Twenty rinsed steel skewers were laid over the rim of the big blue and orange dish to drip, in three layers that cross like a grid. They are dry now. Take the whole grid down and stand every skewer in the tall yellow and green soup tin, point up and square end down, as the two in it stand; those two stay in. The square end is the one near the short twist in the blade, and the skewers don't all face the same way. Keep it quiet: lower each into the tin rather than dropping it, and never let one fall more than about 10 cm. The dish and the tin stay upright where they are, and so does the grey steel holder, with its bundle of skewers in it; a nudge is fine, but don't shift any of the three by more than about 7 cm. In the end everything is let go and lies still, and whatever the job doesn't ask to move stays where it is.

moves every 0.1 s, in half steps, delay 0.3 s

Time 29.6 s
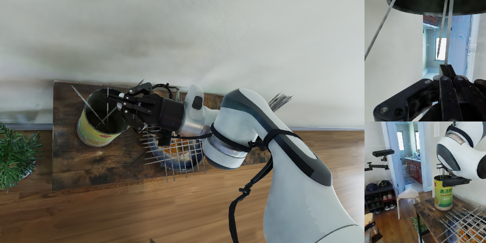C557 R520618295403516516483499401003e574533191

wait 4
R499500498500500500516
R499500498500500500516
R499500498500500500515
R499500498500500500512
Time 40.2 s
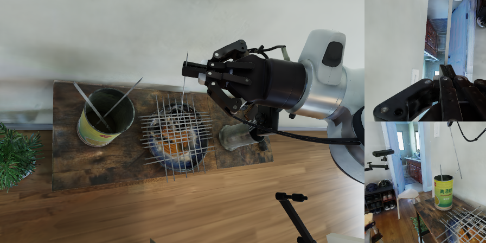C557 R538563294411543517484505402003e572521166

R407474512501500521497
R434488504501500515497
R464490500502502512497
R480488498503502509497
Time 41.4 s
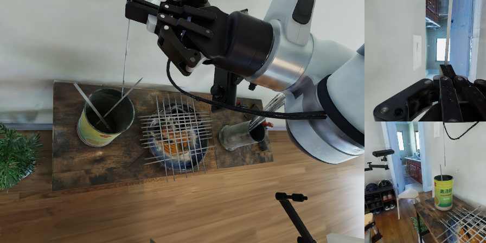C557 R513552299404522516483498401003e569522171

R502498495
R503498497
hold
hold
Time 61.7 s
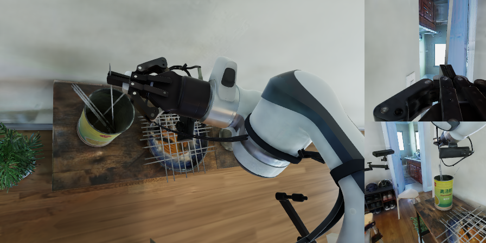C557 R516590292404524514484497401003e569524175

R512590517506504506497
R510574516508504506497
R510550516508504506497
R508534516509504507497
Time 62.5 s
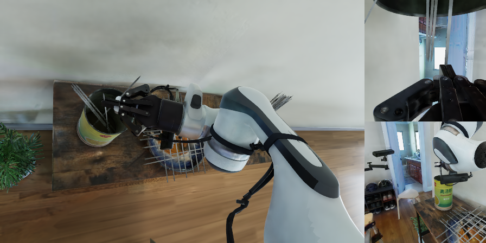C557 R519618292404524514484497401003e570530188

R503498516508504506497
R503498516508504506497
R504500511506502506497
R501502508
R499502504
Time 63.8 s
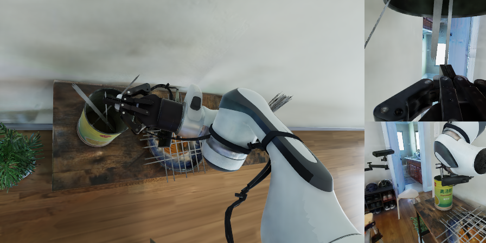C557 R519618294404521517483500401003e571531189

R502502499497500499516
R502502499497500499516
R502500499497500499515
R500500500497500499506
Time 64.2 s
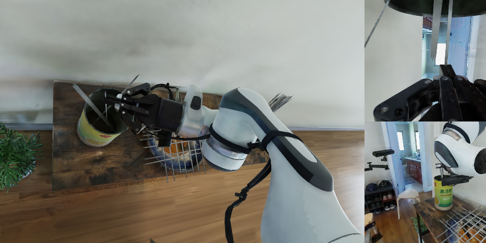C557 R519618294404520517483500401004e571531190

hold
hold
hold
hold
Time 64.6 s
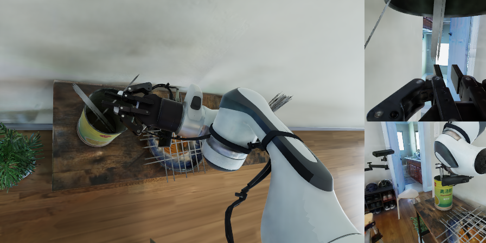C557 R519618294404520517483500401019e571531190

hold
hold
hold
hold
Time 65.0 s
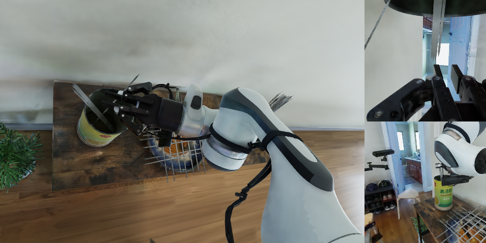C557 R519618294404520517483499401019e571531190

hold
R511502490
R524500483
R559496464492502496500
R593492446486504496500
R616488433462510490500
R625484428444518486500
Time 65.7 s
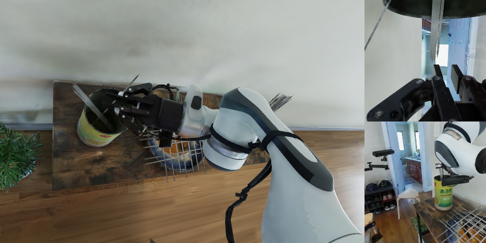C557 R520619294404522516484499401019e571531189

R618484431431524480500
R606486435427528479500
R600496446426534475500
R598506455426538475500
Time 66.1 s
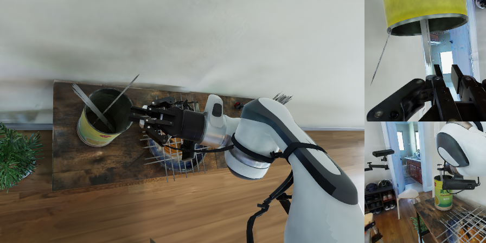C557 R535620289406530515480485403019e574530186

R599514463427542475500
R601520468429546474500
R602526477431550473500
R603526485433552473500
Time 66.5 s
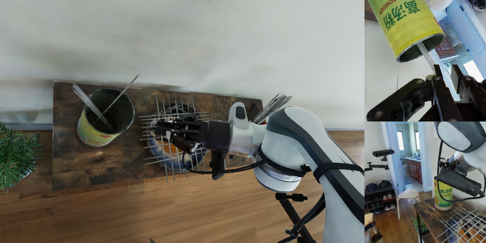C557 R554620282414549513461450423019e576526178

R602530494435554472500
R601532503438556473500
R600536511441560472500
R600544518443562471500
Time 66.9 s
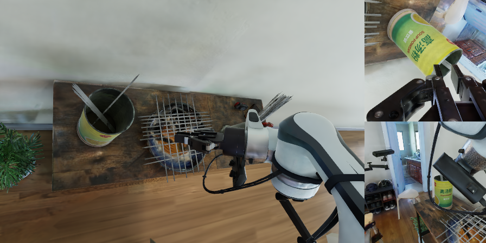C557 R569625279423563512440436452019e577525175

R600552524447564470500
R597558529447564470500
R595564534451568471500
R592566539453568470500
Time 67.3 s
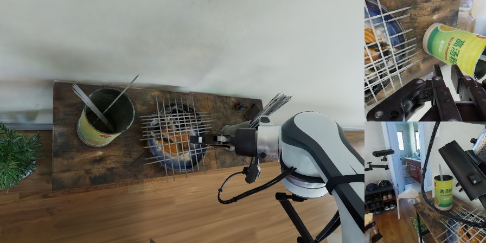C557 R586630279439579510421439498019e577525176

R588570545459570468500
R587570548460572465500
R584574551465574466500
R580574552466576465500
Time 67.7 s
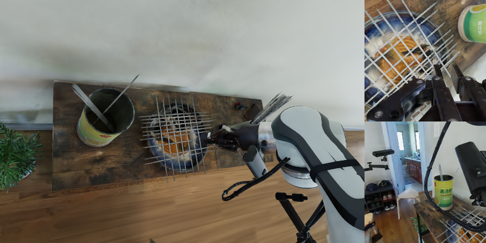C557 R601638283455589507419456540019e578528182

R578578553472578463500
R576582554474578463500
R574590559478576463500
R573596563484572466500
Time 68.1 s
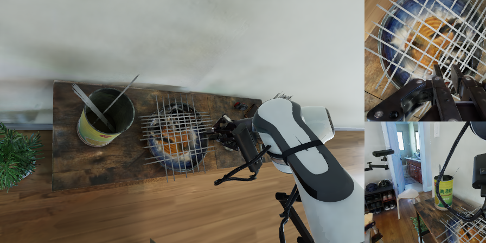C557 R613647289473596504436479574019e577533191

R564600560488554472500
R556600557493536479500
R541582543495518487500
R528562530497510492500
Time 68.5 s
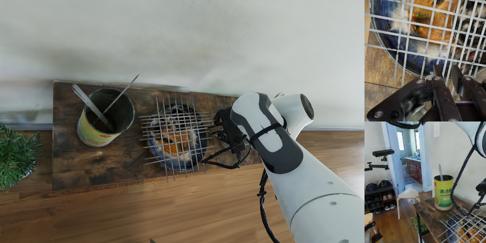C557 R623659297491600501466496594019e575542202

R516540520
R510526511
R505516507
R501514504
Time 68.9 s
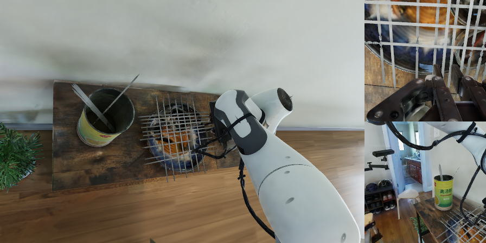C557 R628670303498600499476501597019e574551211

R501510502
R499510503
R499510503
R498510501
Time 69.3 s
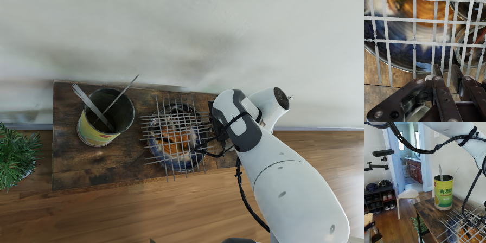C557 R629673304500600498477502597019e574554212

R498508501
R498506501
hold
hold
hold
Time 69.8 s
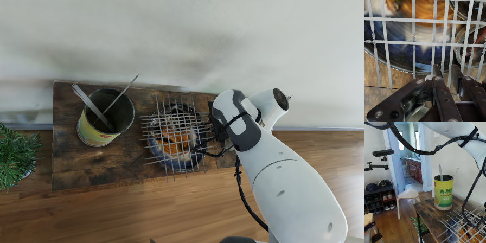C557 R629674304499600498478501598019e574554213

hold
R496504501
R494510500
R494514500
R497518497
R499516496
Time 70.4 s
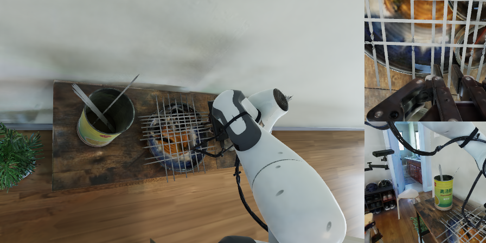C557 R629674304498600499478501598019e574555213

R501512496
R501508496
R499504496
hold
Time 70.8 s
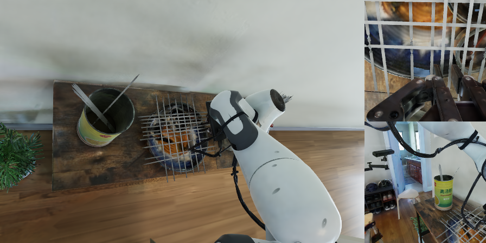C557 R628676304498600499478501598019e574555214

hold
hold
hold
hold
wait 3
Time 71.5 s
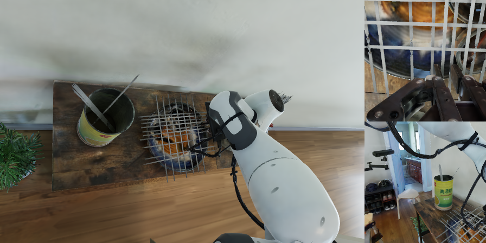C557 R628677304498600499478501598019e574556214

hold
hold
hold
hold
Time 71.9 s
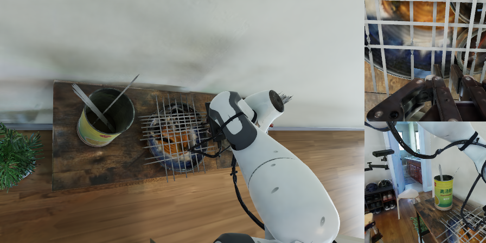C557 R628677304498600499478501597019e575556214

hold
R500496500501500502481
R500496500501500502481
R500496500500500500483
R499496498500500500493
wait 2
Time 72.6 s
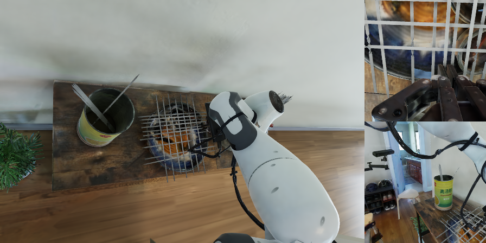C557 R628677304498600499478501597005e575556214

hold
hold
hold
hold
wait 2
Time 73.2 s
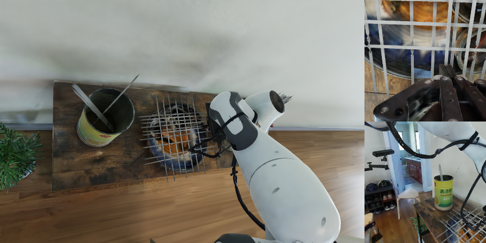C557 R628677304498600499478500597003e575556214

hold
R500490500
R499478498
R490446497500496500497
R482418491499494503497
R459380487500478511497
R442352480502462516497
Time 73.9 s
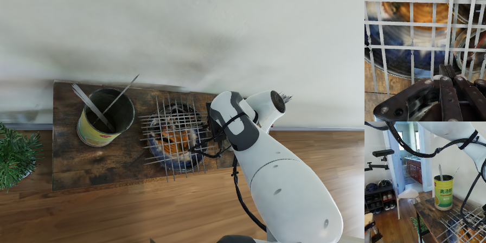C557 R628676304498600500478500597003e575554213

R431344478507442525497
R424346476511430530497
R421356475516424534497
R421366479519422536497
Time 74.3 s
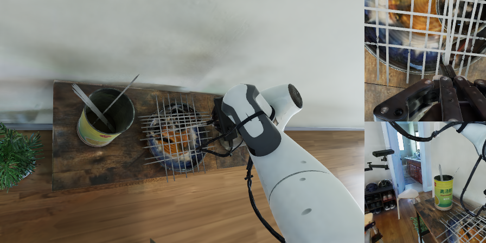C557 R622660305492600502466496594003e575547207

R417374483526422537497
R414376490530424536497
R411378495534426537497
R413378499538428535497
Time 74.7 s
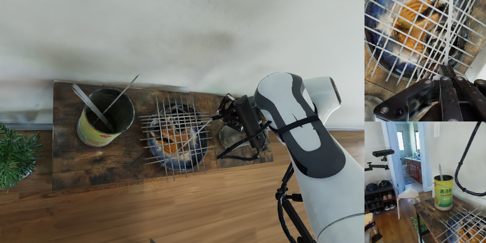C557 R610637303475597504435480573003e577537196

R411378502542430534497
R414378503546430533497
R412380504550432533497
R412380504552434533497
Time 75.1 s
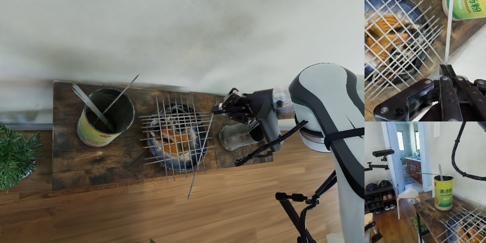C557 R595618301455589507419456538003e578532189

R411382506556438531497
R411384506558442532497
R409386507562444531497
R408388505566446530497
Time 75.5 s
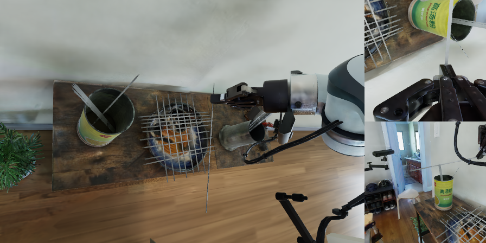C557 R580600300438578510421438495003e578528183

R406390506568450529497
R404390504570454530497
R401394503572458530497
R400398499574460529497
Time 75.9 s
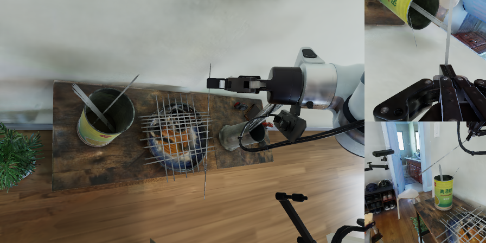C557 R564582300424563513439436453003e577526179

R397404498578464528497
R393408498578468530497
R384418496578474528497
R377426499575478526497
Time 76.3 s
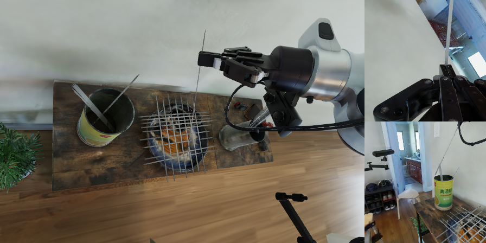C557 R547565301413546514462454420003e575525176

R380452502560486521497
R387472504543494514497
R420494507525500510497
R450508509513502506497
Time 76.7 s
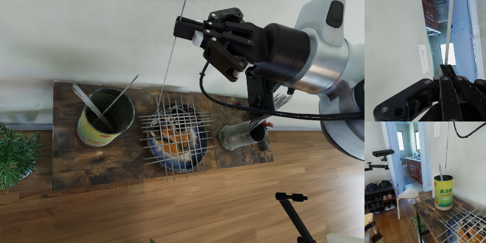C557 R527551299405528514481486403003e572523173

R482508510506504504497
R503504514504506505497
R512500515503506503497
R512496515501506504497
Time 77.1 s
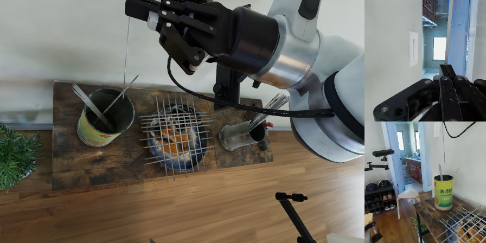C557 R513550298403522514486499401003e570522171

R512496515501504504497
R512496515
R511498513
R508500510
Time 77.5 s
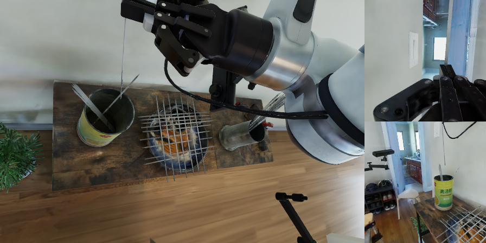C557 R512551298404522514485500401003e569522170

R503502508
R498502507
R498502505
R498502505
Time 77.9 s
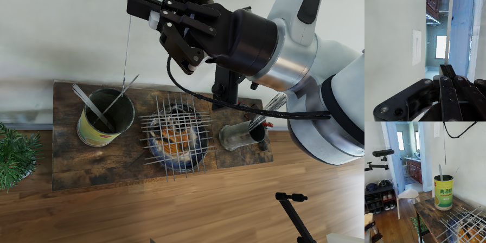C557 R514550299403520516483500401003e569522170

R498502505
R499500504
R499498504
R499496503
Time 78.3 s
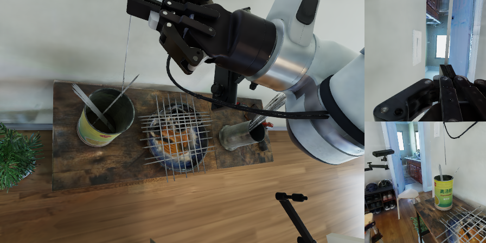C557 R514550299403520516483500401003e570522170

R499496503
R501496502
hold
hold
